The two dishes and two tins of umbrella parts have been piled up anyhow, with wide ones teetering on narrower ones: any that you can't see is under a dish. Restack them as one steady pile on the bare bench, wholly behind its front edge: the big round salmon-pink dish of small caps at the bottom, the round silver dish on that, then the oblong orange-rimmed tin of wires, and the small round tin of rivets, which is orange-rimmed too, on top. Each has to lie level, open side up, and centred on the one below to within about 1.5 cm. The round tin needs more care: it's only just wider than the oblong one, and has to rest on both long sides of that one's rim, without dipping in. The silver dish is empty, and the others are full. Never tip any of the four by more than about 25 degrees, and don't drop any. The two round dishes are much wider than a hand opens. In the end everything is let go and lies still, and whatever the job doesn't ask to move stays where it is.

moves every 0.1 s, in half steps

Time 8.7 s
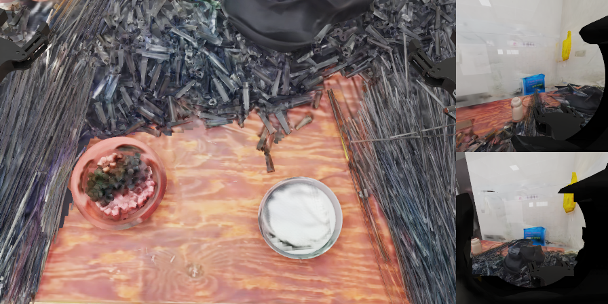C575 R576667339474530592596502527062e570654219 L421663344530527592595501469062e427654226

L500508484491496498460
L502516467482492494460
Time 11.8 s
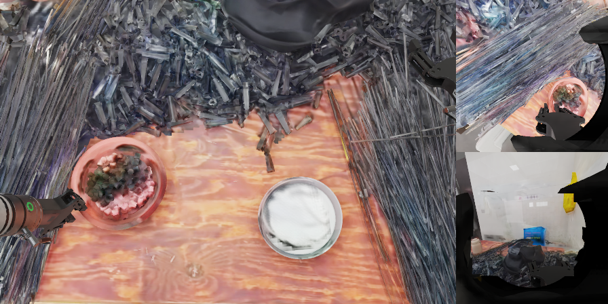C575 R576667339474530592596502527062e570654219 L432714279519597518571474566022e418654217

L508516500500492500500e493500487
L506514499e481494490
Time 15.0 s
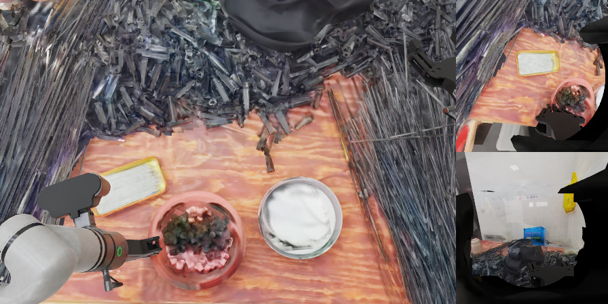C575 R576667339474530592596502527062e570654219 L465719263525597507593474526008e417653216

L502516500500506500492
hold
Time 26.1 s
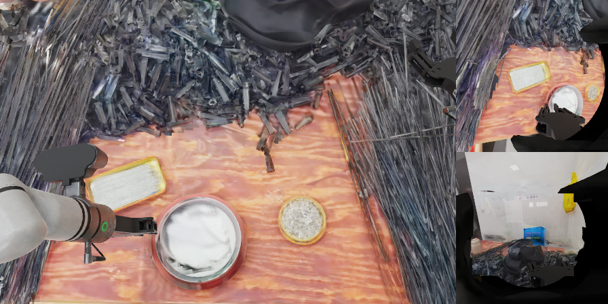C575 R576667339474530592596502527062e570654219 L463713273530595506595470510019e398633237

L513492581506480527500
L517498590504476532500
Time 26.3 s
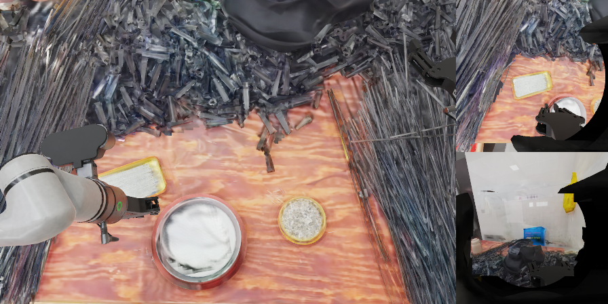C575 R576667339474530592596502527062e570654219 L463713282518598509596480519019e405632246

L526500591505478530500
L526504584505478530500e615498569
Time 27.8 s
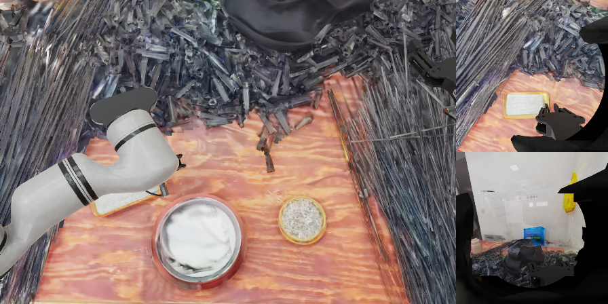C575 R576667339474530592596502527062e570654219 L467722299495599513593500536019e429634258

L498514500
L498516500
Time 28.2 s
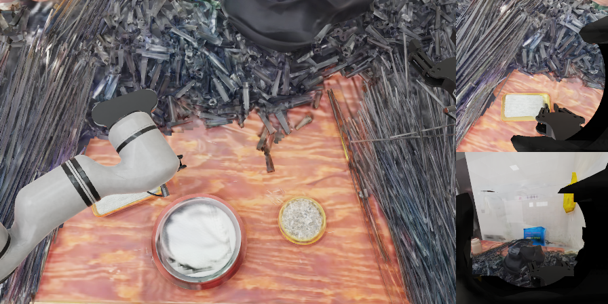C575 R576667339474530592596502527062e570654219 L467725299495599513593500536019e430635258

L498514500
L498508500
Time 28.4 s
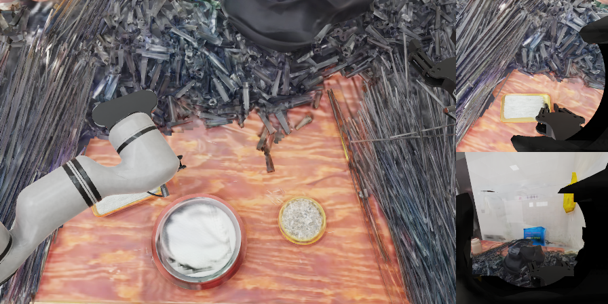C575 R576667339474530592596502527062e570654219 L467726300495599513593500536019e430635258

hold
hold
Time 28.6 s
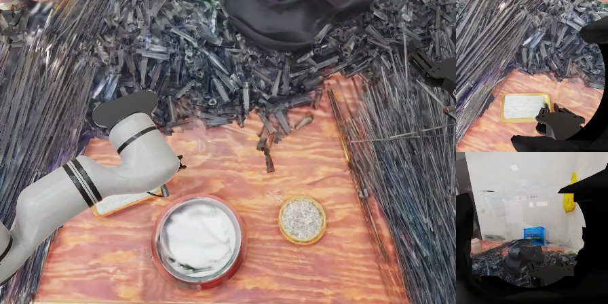C575 R576667339474530592596502527062e570654219 L467727299495599513593500536019e430635258

hold
L498502500500500500480
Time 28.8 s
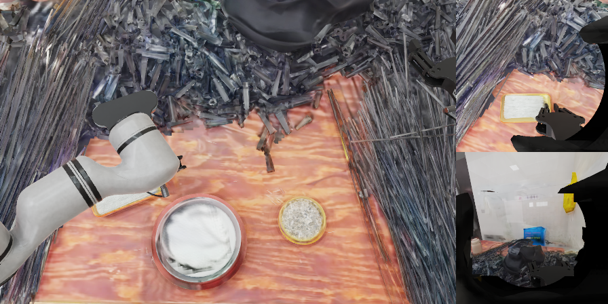C575 R576667339474530592596502527062e570654219 L467727299495599513593500536019e430635258

L500504500500500500480
L500504500500500500491
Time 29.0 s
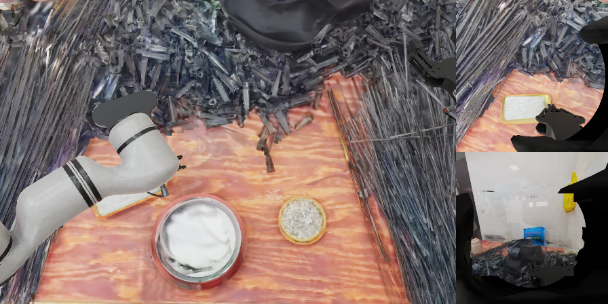C575 R576667339474530592596502527062e570654219 L467727300495599513593500536003e430635258

hold
L500488500
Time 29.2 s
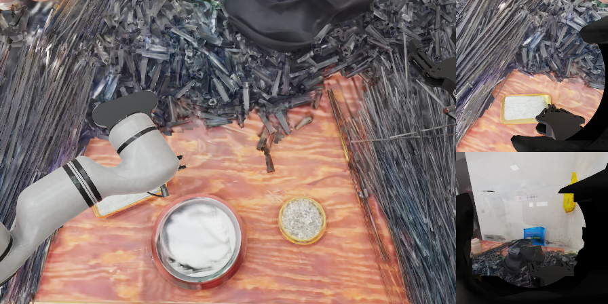C575 R576667339474530592596502527062e570654219 L467727299495599513594500535003e430635258

L500474500
L500450500
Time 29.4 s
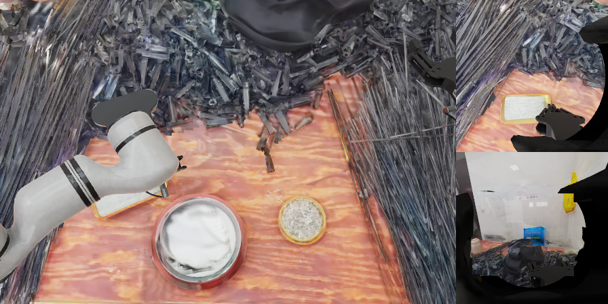C575 R576667339474530592596502527062e570654219 L467723299495599513594500535003e429634258

L502434501
L510440498
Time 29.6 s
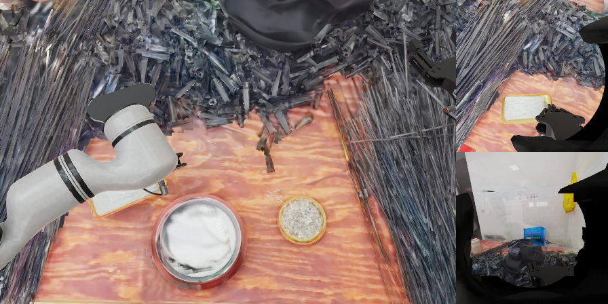C575 R576667339474530592596502527062e570654219 L468718298495599513594500535003e429632259

L513450493
L528472481
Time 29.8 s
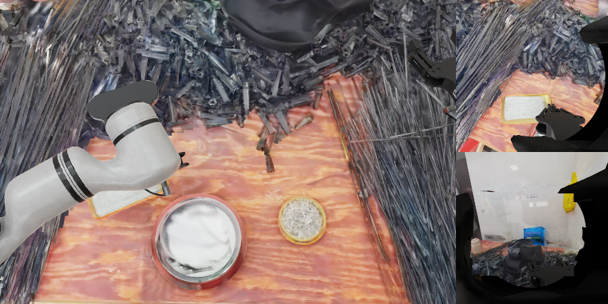C575 R576667339474530592596502527062e570654219 L469713297495599513593500536003e429631260

L539490474
L564498456
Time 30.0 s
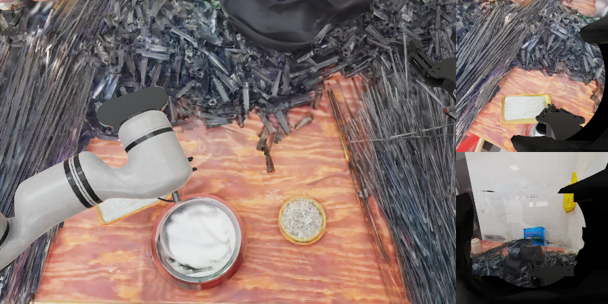C575 R576667339474530592596502527062e570654219 L474712294494599513593500537003e432631261

L578498447
L588500440
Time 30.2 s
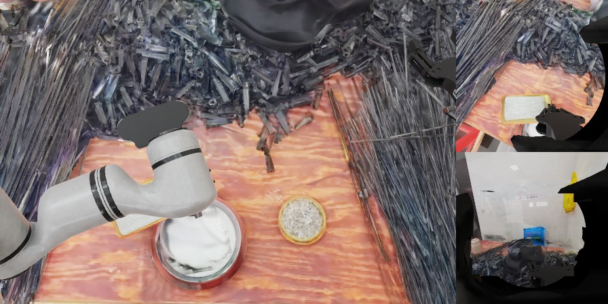C575 R576667339474530592596502527062e570654219 L482712288495599513593500537003e438633260

L588500438
L583498441
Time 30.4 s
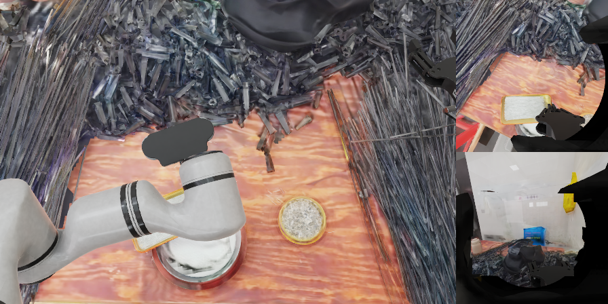C575 R576667339474530592596502527062e570654219 L489712284495599513593500537003e443634260

L574498447
L554500460e543482506
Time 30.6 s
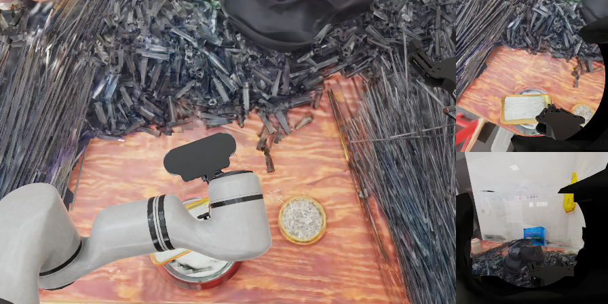C575 R576667339474530592596502527062e570654219 L497712277495599513593500536003e450633259

L538500470e528474514
L519496491
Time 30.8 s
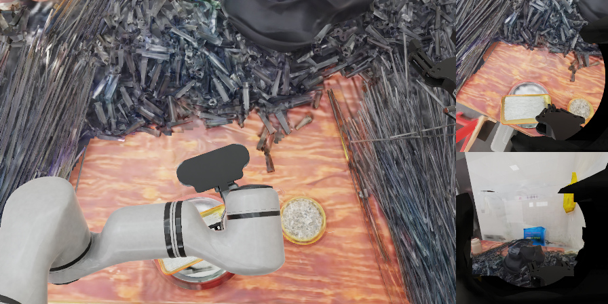C575 R576667339474530592596502527062e570654219 L501712274495599513593500535003e453631260

L505496503
hold
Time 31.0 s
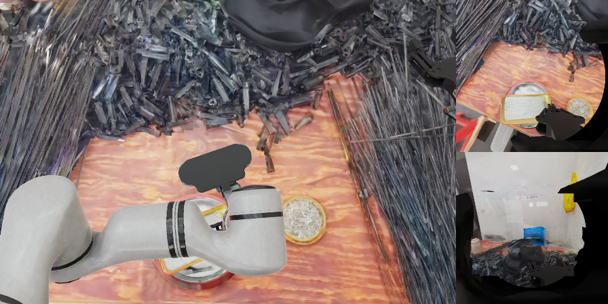C575 R576667339474530592596502527062e570654219 L501712275495599513594500535003e453631260

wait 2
L499506502
L497512503
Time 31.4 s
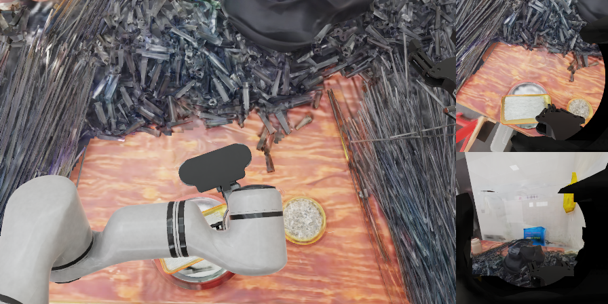C575 R576667339474530592596502527062e570654219 L501713275495599513593500535003e453631260

L497516503
L499516502e499484513
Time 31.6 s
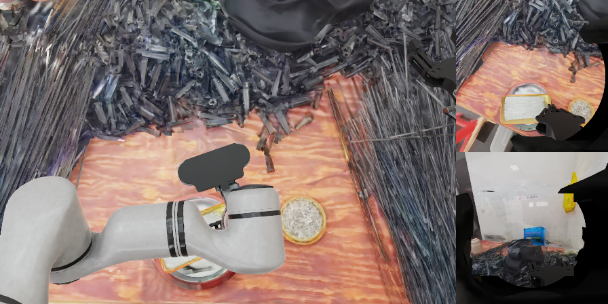C575 R576667339474530592596502527062e570654219 L501714275495599513593500536003e453631260

L500512500e500476516
L499506506
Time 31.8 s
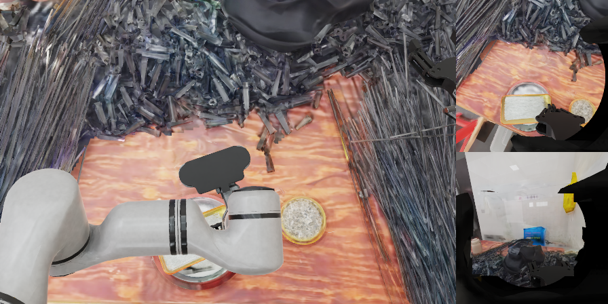C575 R576667339474530592596502527062e570654219 L501716275495599513594500535003e453629261

L499510504
L499508502
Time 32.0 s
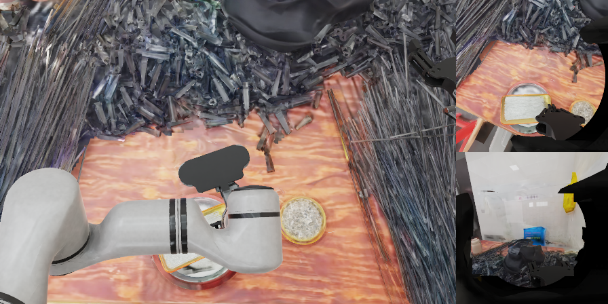C575 R576667339474530592596502527062e570654219 L501716276495599513593500536003e453629262

L500502500e501492504
Le501492506
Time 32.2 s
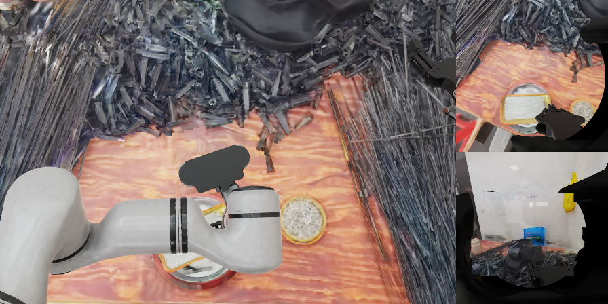C575 R576667339474530592596502527062e570654219 L501716276495599513593500535003e453628262

hold
hold
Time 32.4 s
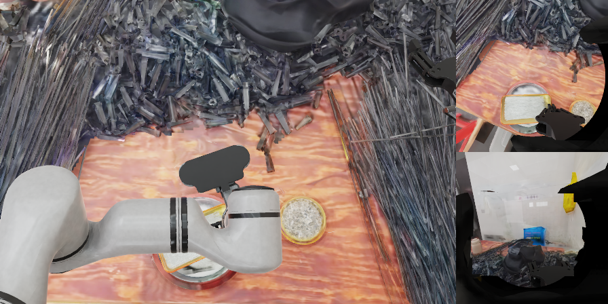C575 R576667339474530592596502527062e570654219 L501716275495599513594500535003e453628262

hold
L500496498500500500514
L500492498500500500514
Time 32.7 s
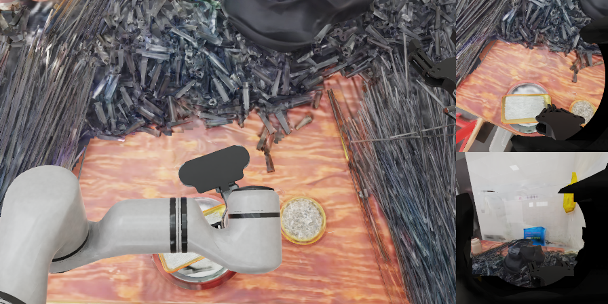C575 R576667339474530592596502527062e570654219 L501716275495599513594500535009e453628262

L501480498500500500511
L501468498e502470518
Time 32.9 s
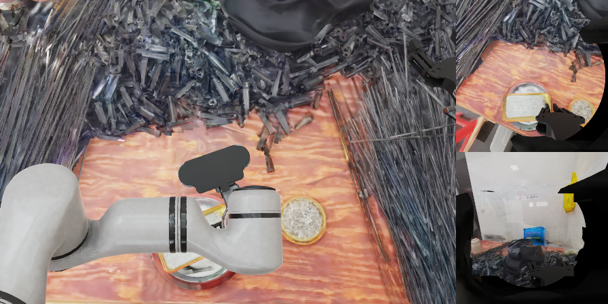C575 R576667339474530592596502527062e570654219 L501714274495599513593500536015e453626263

L514468499497504497500e505464519
L526468504497506495500
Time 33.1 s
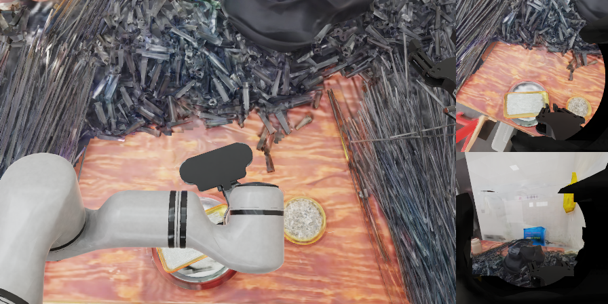C575 R576667339474530592596502527062e570654219 L503711274496599511594499534015e454623265

L548478505496506491500
L566490503493508489500
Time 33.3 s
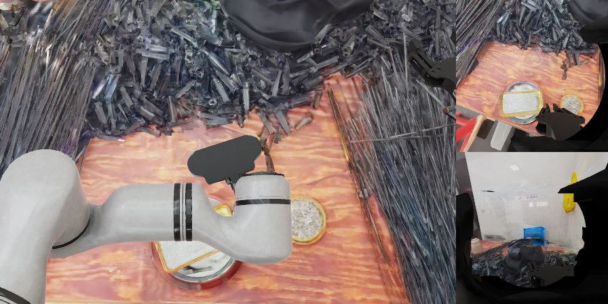C575 R576667339474530592596502527062e570654219 L508709275500600510595497532015e456621265

L567502498493508489500
L561510496493508489500
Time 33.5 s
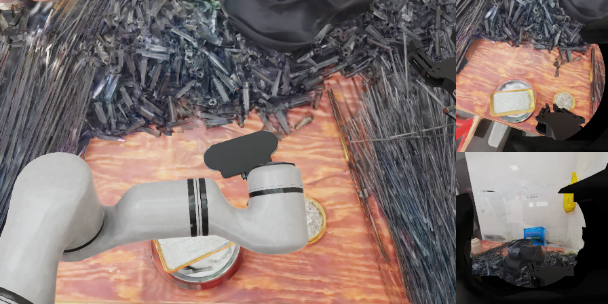C575 R576667339474530592596502527062e570654219 L514709276504600507595494530015e459621264

L546522495494508491500e522492497
L536530496496508491500e518494496
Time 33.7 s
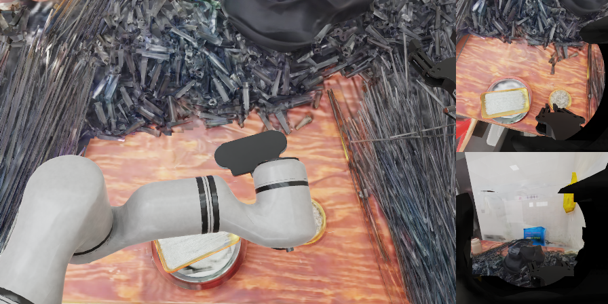C575 R576667339474530592596502527062e570654219 L517711275506600505596493528015e461621264

L524532496496506493500
L514534497496504493500
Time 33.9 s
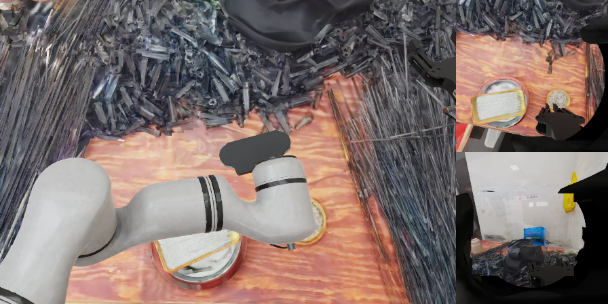C575 R576667339474530592596502527062e570654219 L520714276509599504596490526015e462621263

L505522495
L501508496
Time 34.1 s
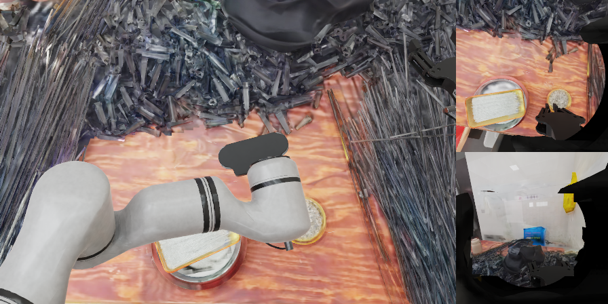C575 R576667339474530592596502527062e570654219 L521717275511599503596488525015e461622263

hold
hold
L503518497
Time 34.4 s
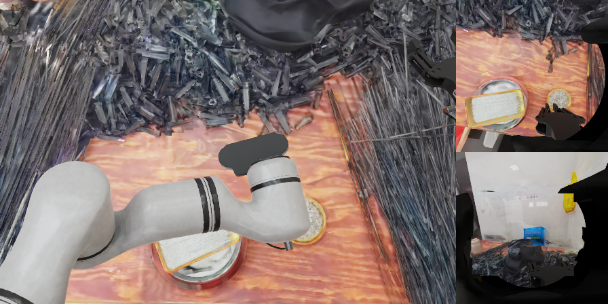C575 R576667339474530592596502527062e570654219 L521718275511599503596488525015e462623262

L506532499
L505532497
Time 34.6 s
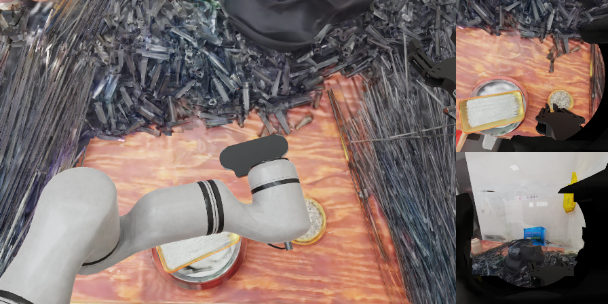C575 R576667339474530592596502527062e570654219 L521721276511599503596488525015e463624261

L505526495
L503516495e510492500
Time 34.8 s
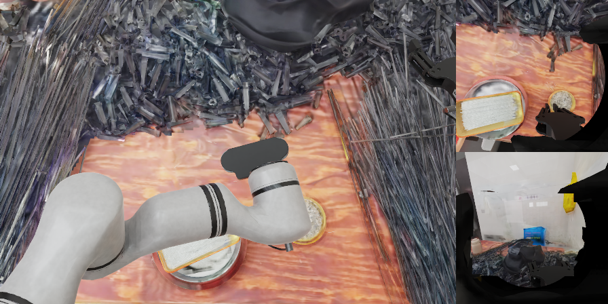C575 R576667339474530592596502527062e570654219 L521724275511599503596489525015e464625260

L501512498e511488502
L505508503
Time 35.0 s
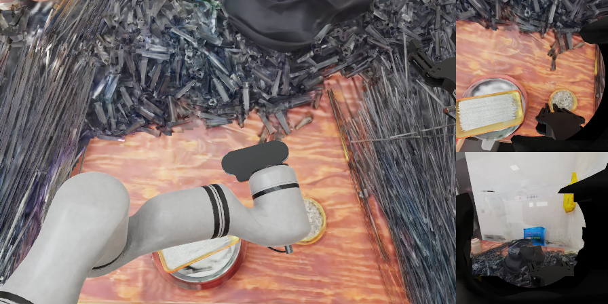C575 R576667339474530592596502527062e570654219 L522725275511599503596488525015e464624260

L501512504
L504514499
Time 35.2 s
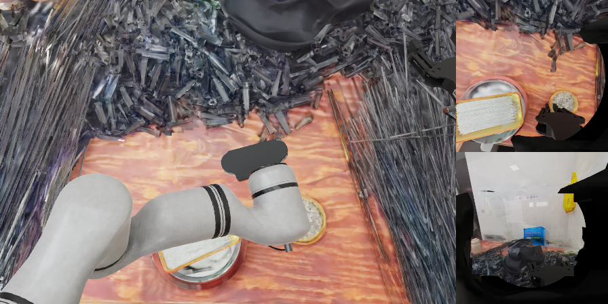C575 R576667339474530592596502527062e570654219 L522726276511599503596488525015e465624260

L503512497
L503512497e514494497
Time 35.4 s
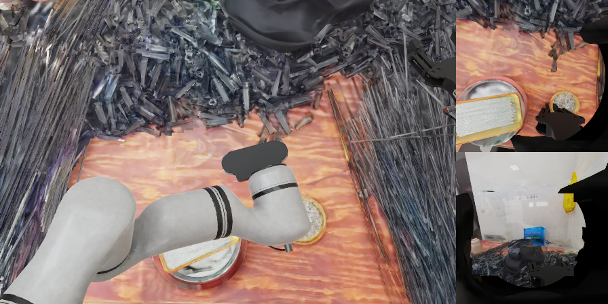C575 R576667339474530592596502527062e570654219 L522727275511599503596488525015e466624260

L503508497e510492500
L504500501
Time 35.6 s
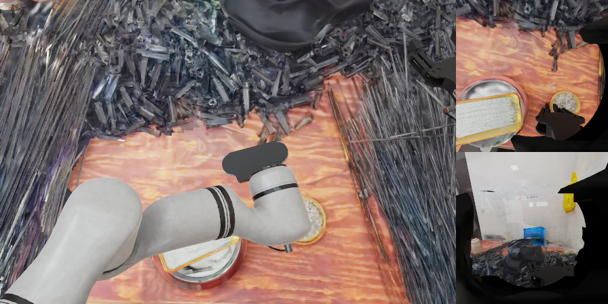C575 R576667339474530592596502527062e570654219 L522728275511599503596488525015e466624260

hold
hold
hold
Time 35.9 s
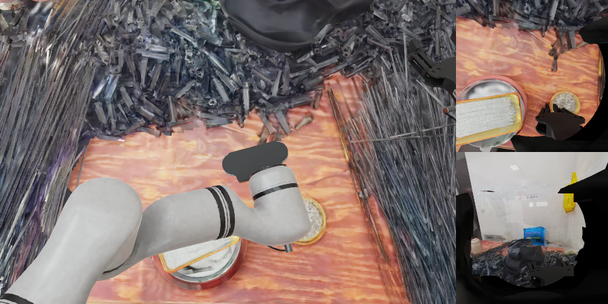C575 R576667339474530592596502527062e570654219 L522728275511599503596488525015e466624260

L502502500500500500485
L502502500500500500485
